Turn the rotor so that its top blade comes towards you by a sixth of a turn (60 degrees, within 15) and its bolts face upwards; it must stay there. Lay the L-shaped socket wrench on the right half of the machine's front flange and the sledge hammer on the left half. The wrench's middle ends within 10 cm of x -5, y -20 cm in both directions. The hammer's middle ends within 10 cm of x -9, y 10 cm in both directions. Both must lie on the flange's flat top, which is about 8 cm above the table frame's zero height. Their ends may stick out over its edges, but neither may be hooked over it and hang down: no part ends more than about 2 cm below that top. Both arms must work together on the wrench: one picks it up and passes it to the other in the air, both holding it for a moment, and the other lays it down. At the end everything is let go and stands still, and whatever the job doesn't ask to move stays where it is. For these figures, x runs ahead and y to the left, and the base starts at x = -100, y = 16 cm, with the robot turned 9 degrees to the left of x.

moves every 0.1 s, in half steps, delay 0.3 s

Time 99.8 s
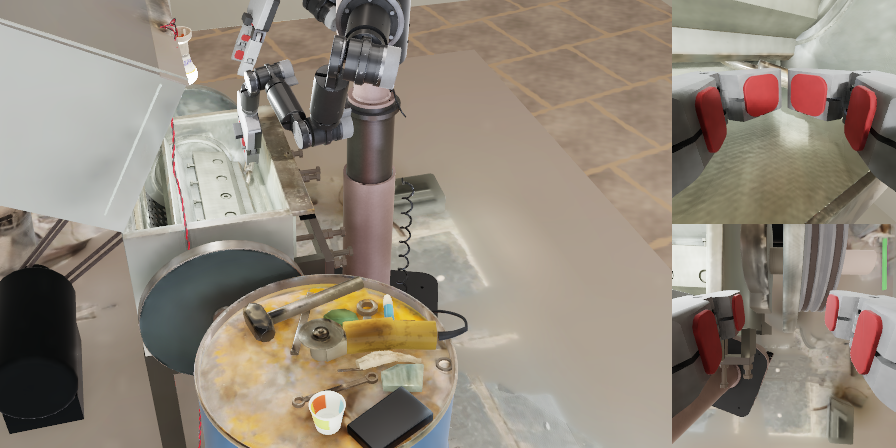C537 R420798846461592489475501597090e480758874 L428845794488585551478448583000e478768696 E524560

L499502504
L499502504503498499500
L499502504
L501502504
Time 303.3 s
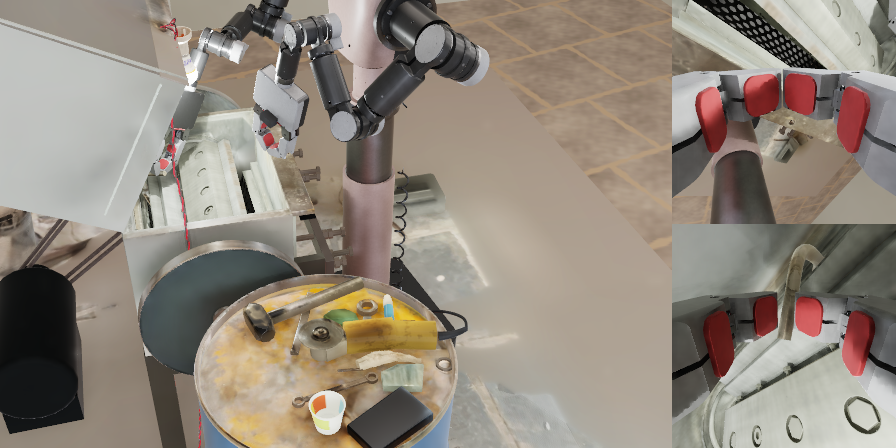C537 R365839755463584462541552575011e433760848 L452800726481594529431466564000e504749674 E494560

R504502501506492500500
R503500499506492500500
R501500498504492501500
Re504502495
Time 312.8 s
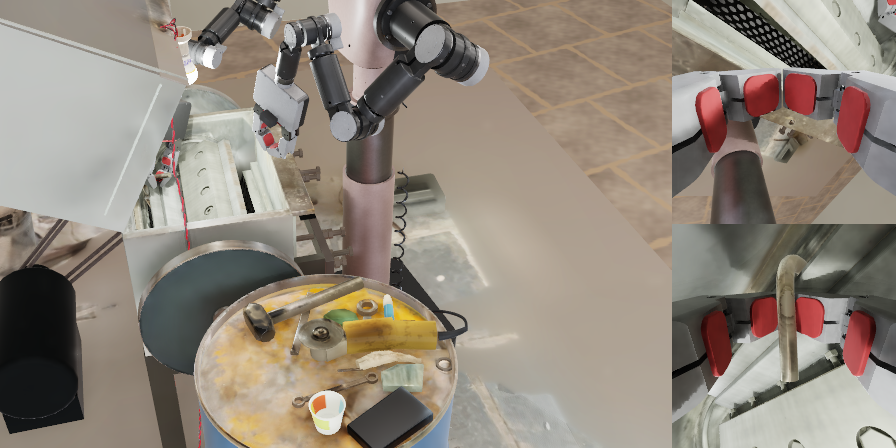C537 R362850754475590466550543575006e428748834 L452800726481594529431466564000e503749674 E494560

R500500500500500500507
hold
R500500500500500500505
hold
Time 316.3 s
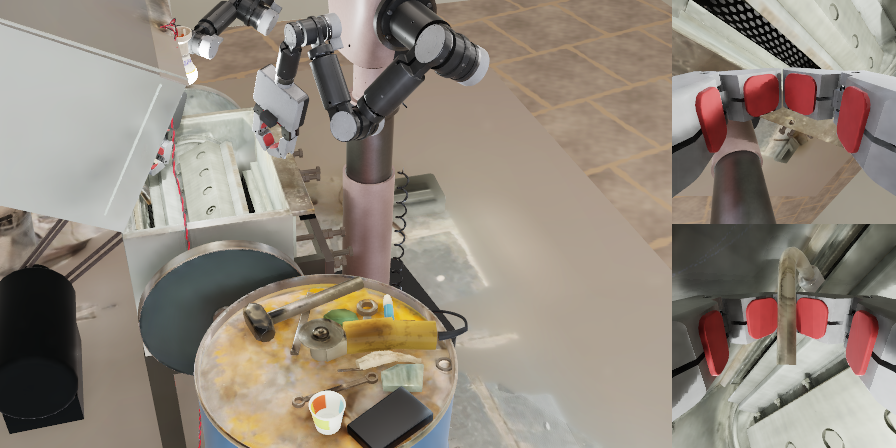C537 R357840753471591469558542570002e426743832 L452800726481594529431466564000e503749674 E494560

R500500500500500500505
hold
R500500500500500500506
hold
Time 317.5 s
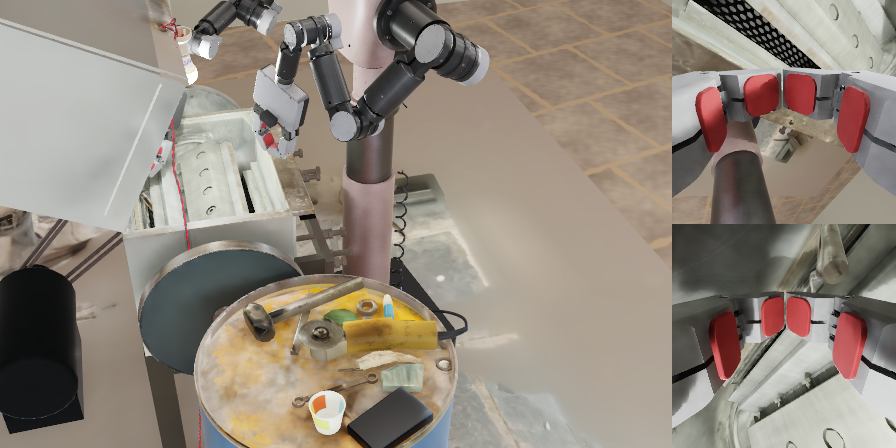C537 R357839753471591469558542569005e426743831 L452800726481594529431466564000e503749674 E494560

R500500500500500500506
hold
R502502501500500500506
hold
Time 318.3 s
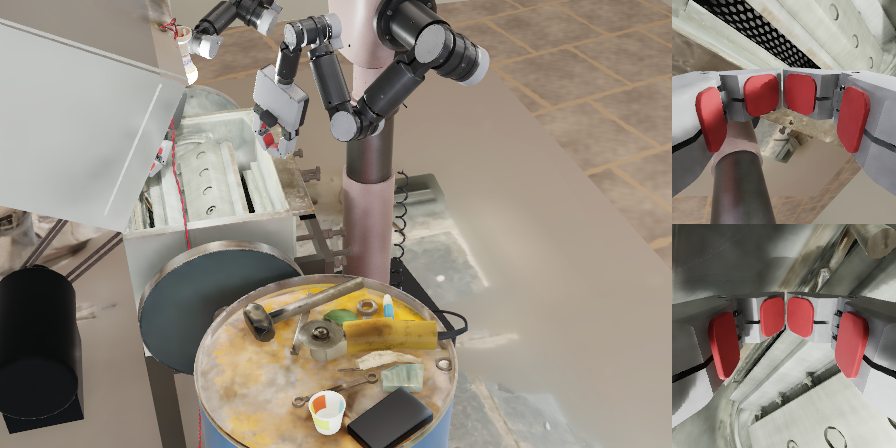C537 R357839752471590468558543570005e426743831 L452800726481594529431466564000e503749674 E494560

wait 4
R504494501500502500500
R507488504500504500500
R515476507497510501500
R523466508496514501500
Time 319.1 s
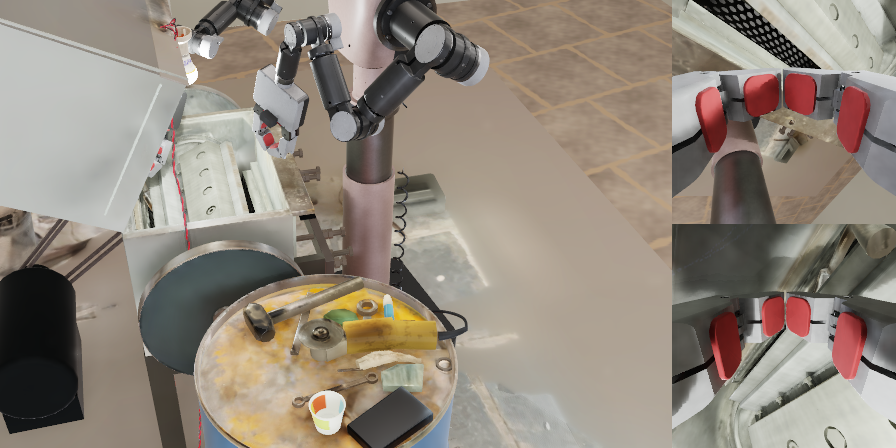C537 R357839752471590468558543569006e426744832 L452800726481594529431466564000e504749674 E494560

R527466509496514501505
R525466513496516501505
R520470511496520501500
R515476513494524500500
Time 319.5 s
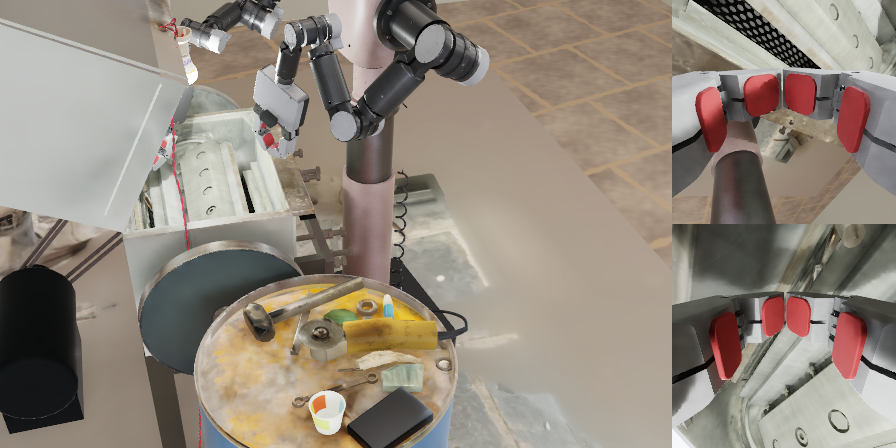C537 R361833754468590469564544563008e428749835 L452800726481594529431466564000e504749674 E494560

R509484518494526500511
R506490519493528502511
R502496520491532501509
R497498520492532499508
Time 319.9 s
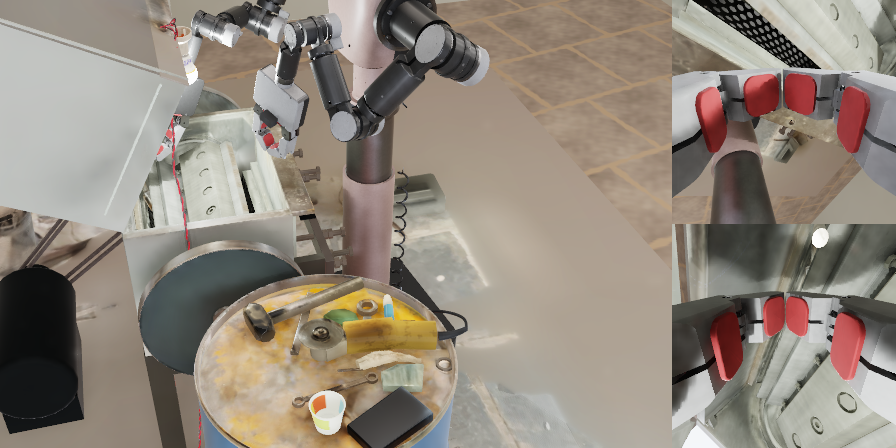C537 R364827758463588472573547550012e432754836 L452800726481594529431466564000e504749674 E494560

R500500513496518499500
R499500510496516501508
R497498516496524501507
R497500514496520501500
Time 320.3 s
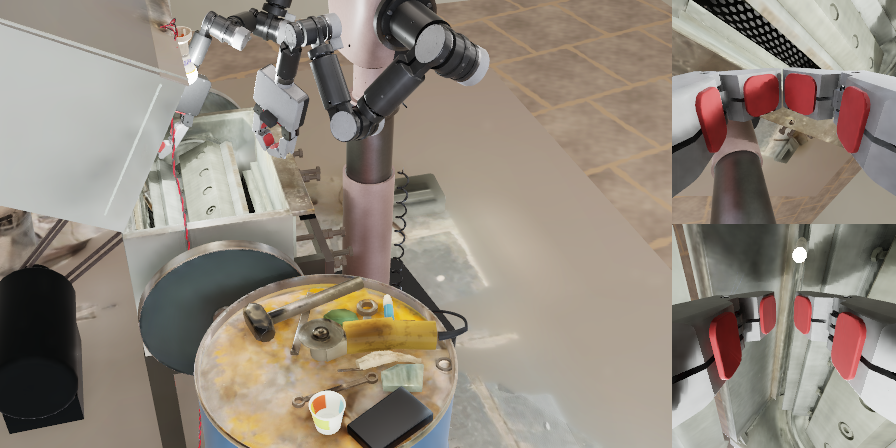C537 R364826762456587476581549531024e436758836 L452800726481594529431466564000e504749674 E494560

R497498509496518501509
R497500514496520501510
R499498510496518501500
R499500508496514499500
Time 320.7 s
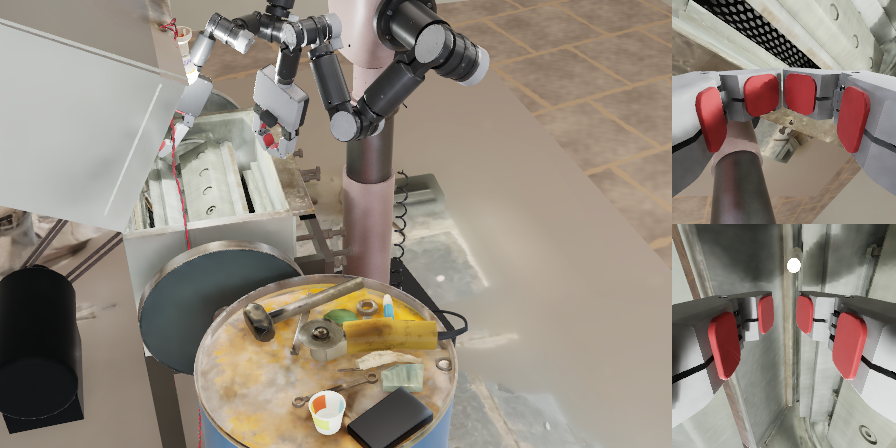C537 R363825764453586480585551517029e439759834 L452800726481594529431466564000e504749674 E494560

R497502508496512501506
R497504509497510501505
R499504508498508499500
R498502506498508499500
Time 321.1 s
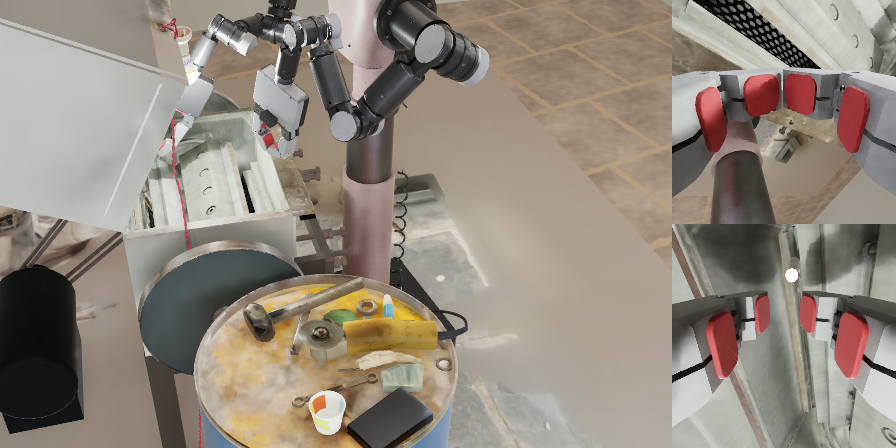C537 R362825767450585484586551502039e441760832 L452800726481594529431466564000e503749674 E494560

R498504506498508499500
R498502506498508499500
R499502504e492498506
R499504502499504502500e491498508
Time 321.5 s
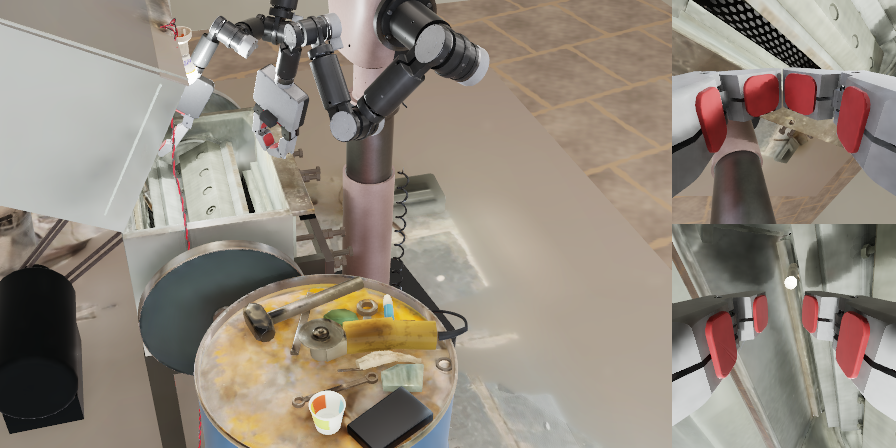C537 R362825769449585485586551496041e442761832 L452800726481594529431466564000e503749674 E494560

R496504505
R499502504500502500500
R499502504
R497504501500504500500
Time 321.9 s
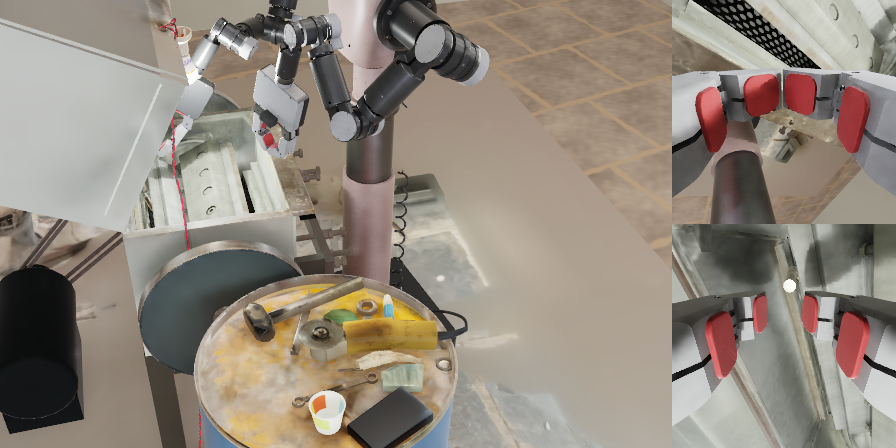C537 R362826769448584487585551491041e442761833 L452800726481594529431466564000e503749674 E494560

R499504504
R499502504498502499500
R499504504498504499500
R499504504
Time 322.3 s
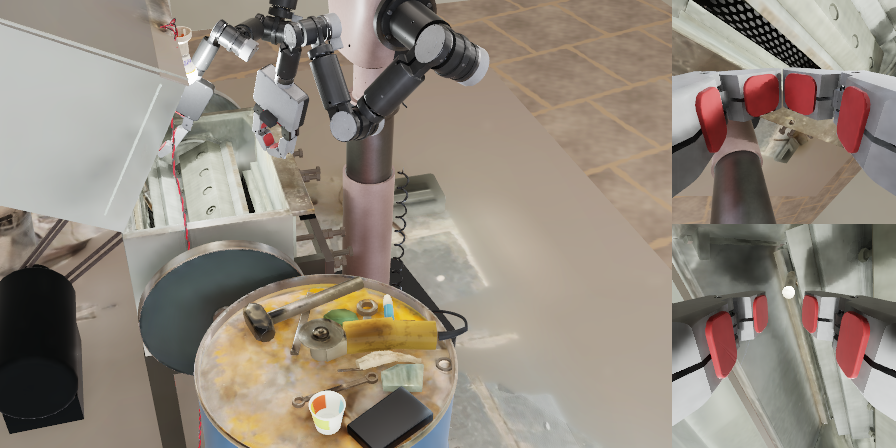C537 R361827771448585489585551490041e442761833 L452800726481594529431466564000e503749674 E494560

R499502502500502500500
R497502501
hold
hold
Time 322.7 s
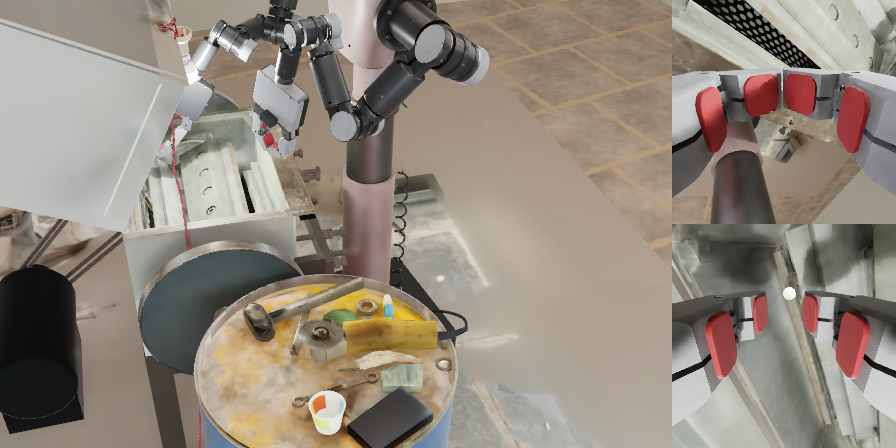C537 R361827771448584489585551488041e442761833 L452800726481594529431466564000e503749674 E494560

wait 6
R500504500
R497506501
R493512502
R491518503
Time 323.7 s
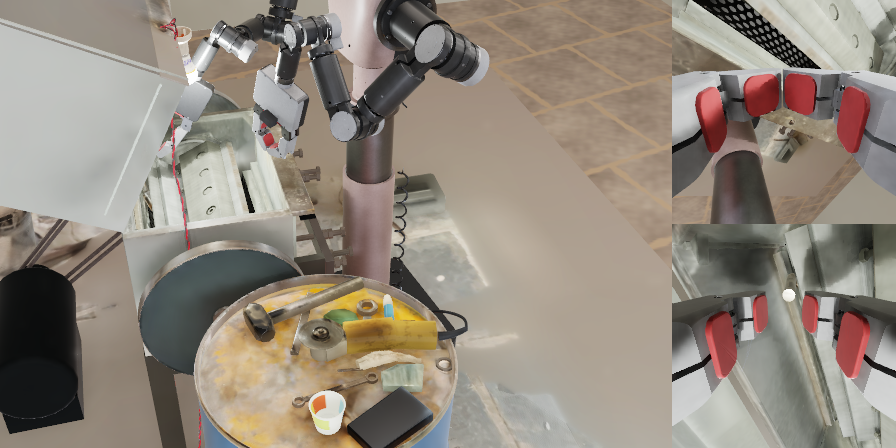C537 R361828771448585489585551487041e442761833 L452800726481594529431466564000e503749674 E494560

R495512503
R495512503
R493516502
R495512503
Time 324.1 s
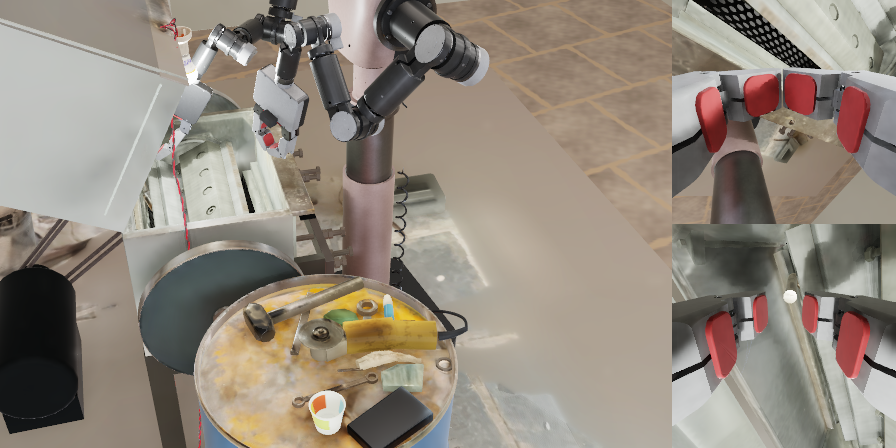C537 R359830771447584489585551487041e442761833 L452800726481594529431466564000e503749674 E494560

R495510503
R493512502
R493512502
R497508503
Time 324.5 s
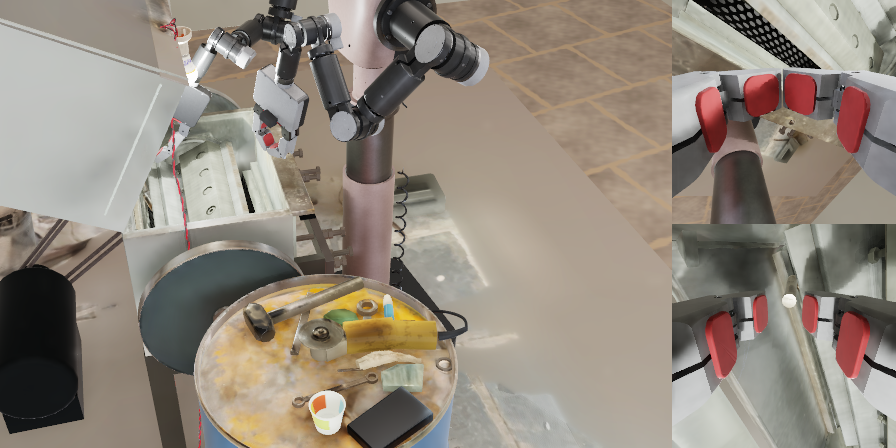C537 R358832771447584489585551487041e441761834 L452800726481594529431466564000e503749674 E494560

R497506503
R496508501
R496508501
R496508501
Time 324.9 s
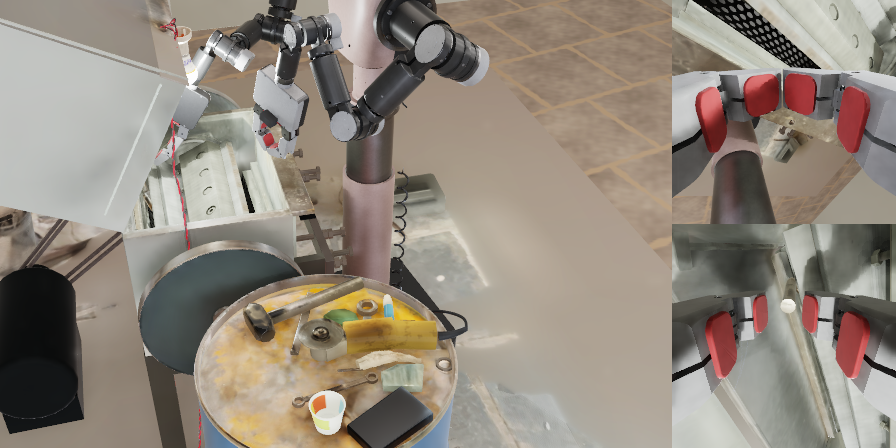C537 R357835772447584489585551487041e441761834 L452800726481594529431466564000e503749674 E494560

R497508501
R497506501
R497506501
R497504501
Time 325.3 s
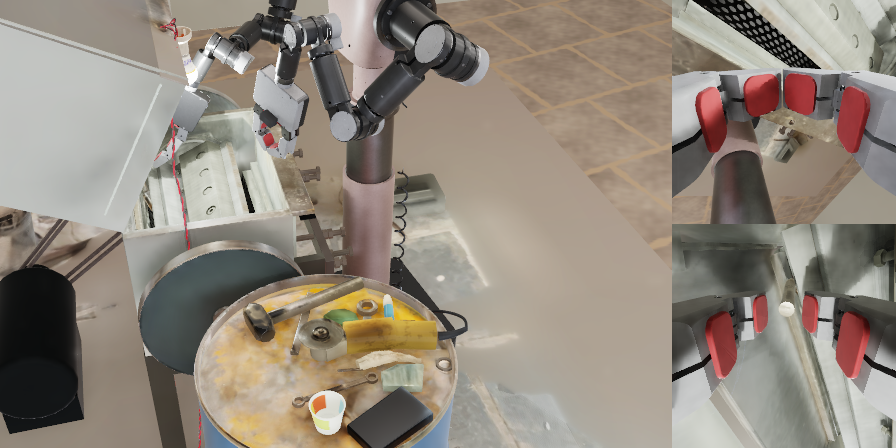C537 R357837772448584489585551487041e441761834 L452800726481594529431466564000e503749674 E494560

R497504501
R497504501
R497504501
R497504501
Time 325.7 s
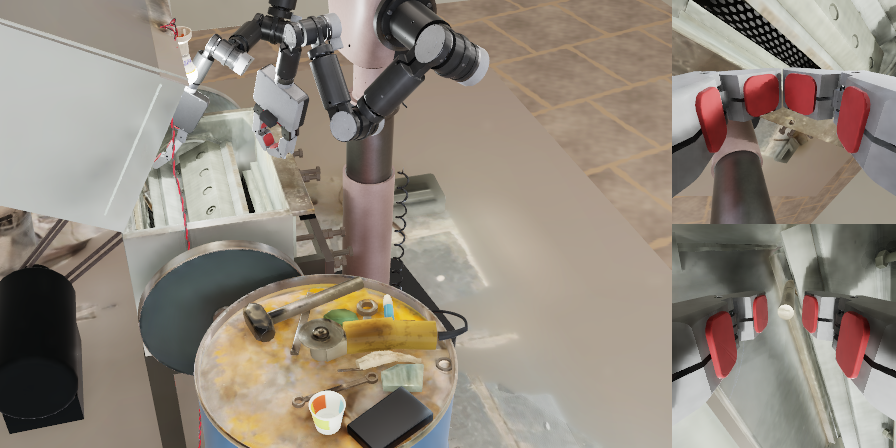C537 R356838772448584489585551487041e441761835 L452800726481594529431466564000e503749674 E494560

R497504501
R497504501
R498504499
R498504499
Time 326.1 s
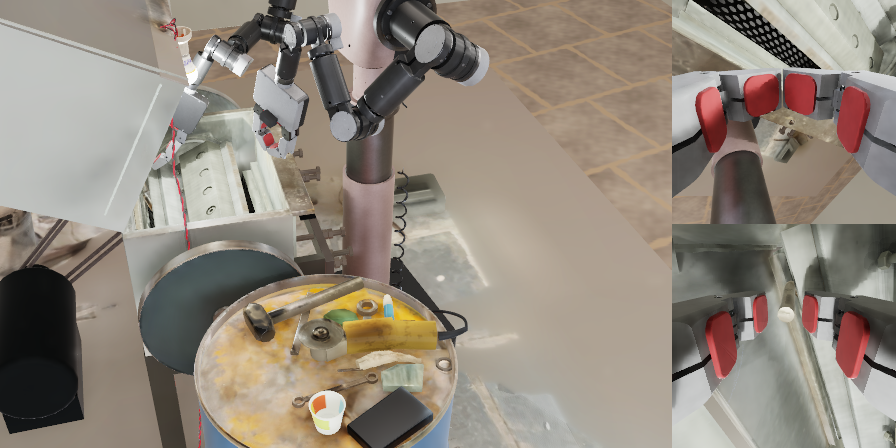C537 R356839772448584489585551487041e441761835 L452800726481594529431466564000e503749674 E494560

R497504501
R497504501
R497504501
hold
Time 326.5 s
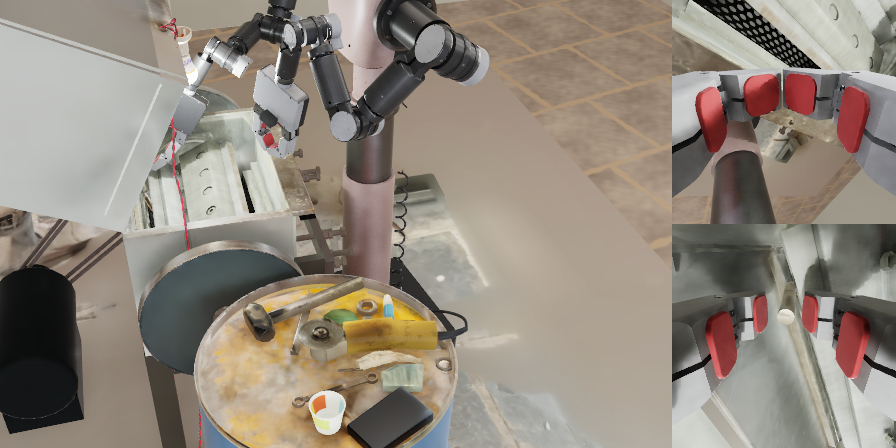C537 R355840772448584489585551487041e441761835 L452800726481594529431466564000e503749674 E494560

hold
hold
hold
hold
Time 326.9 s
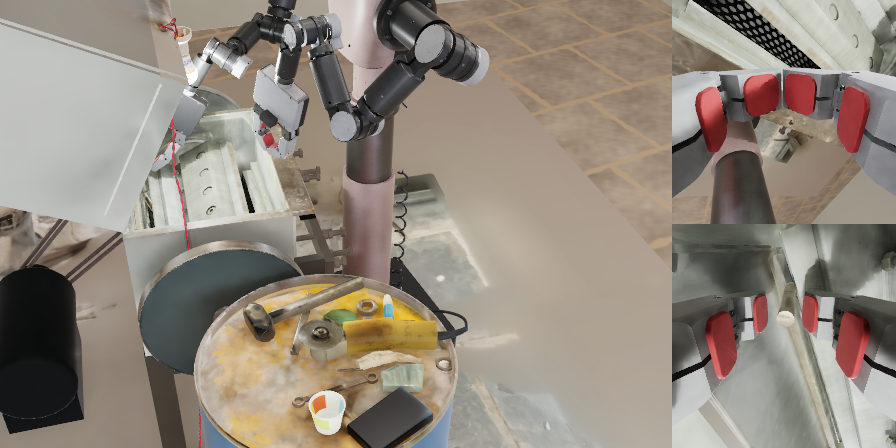C537 R355841773448584489585551487041e441761835 L452800726481594529431466564000e503749674 E494560

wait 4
R502500501500502500494
R504502501500502500494
R504502501500500500492
R502502501500500500493
R502502501500500500491
R502500501500500500490
R500500500500500500506
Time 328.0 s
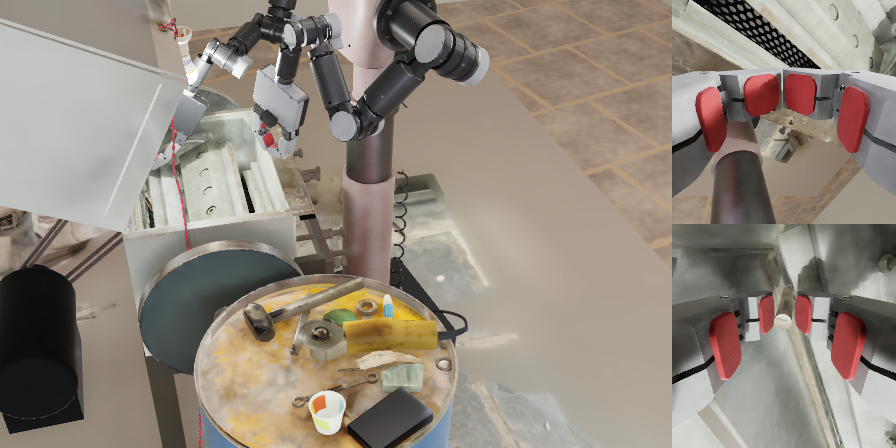C537 R355841773448585489585551486027e441761835 L452800726481594529431466564000e503749674 E494560

hold
hold
hold
hold
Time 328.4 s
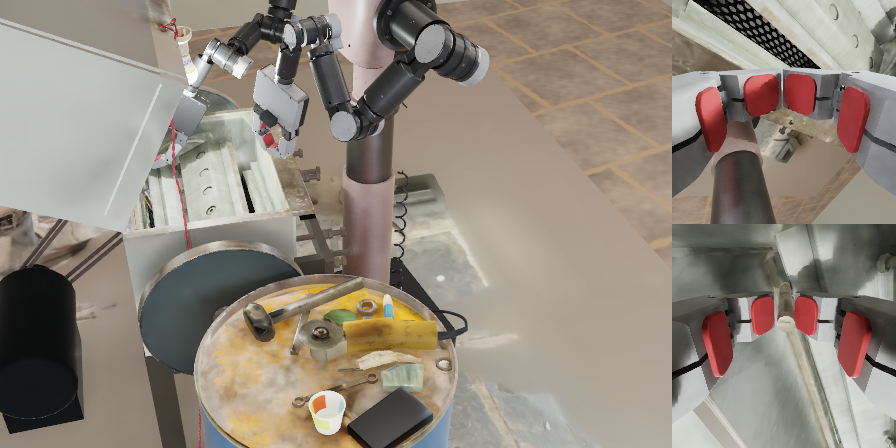C537 R356841773448585489585551486017e441761835 L452800726481594529431466564000e503749674 E494560

hold
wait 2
R500500500500500500495
R500500500500500500495
R500500500500500500506
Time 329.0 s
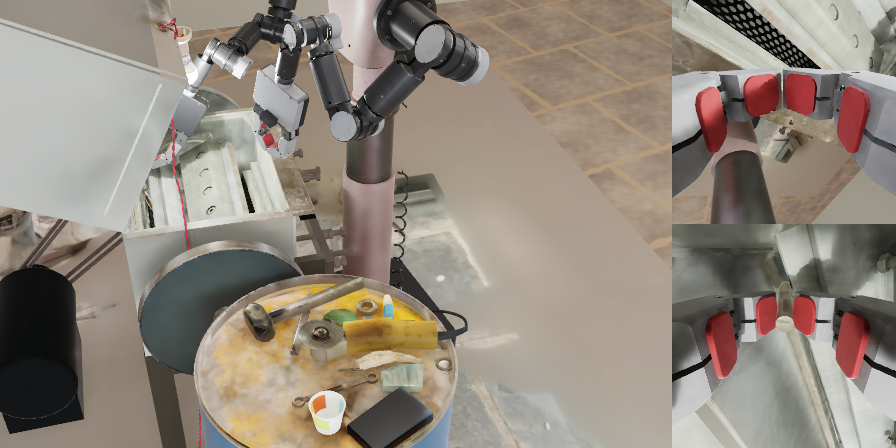C537 R355841773448585489585551486017e441761835 L452800726481594529431466564000e503749674 E494560

hold
hold
R502500501500500500506
hold
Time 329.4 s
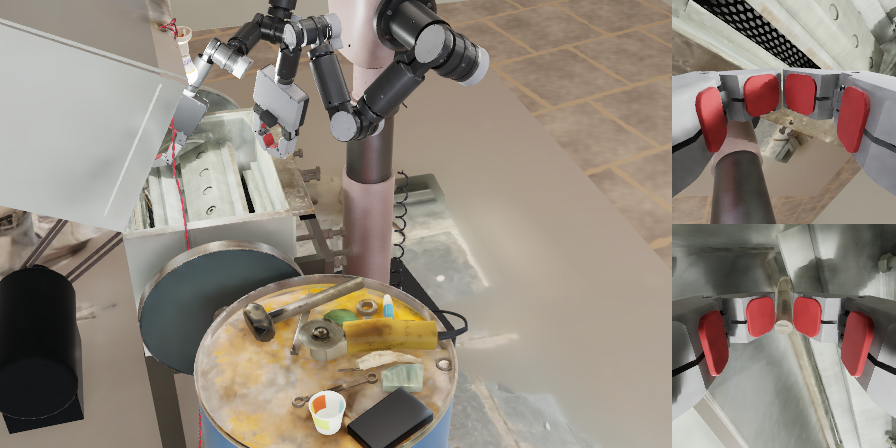C537 R355841773448584489585551487008e441761835 L452800726481594529431466564000e503749674 E494560

hold
hold
R500500500500500500494
R500500500500500500494
hold
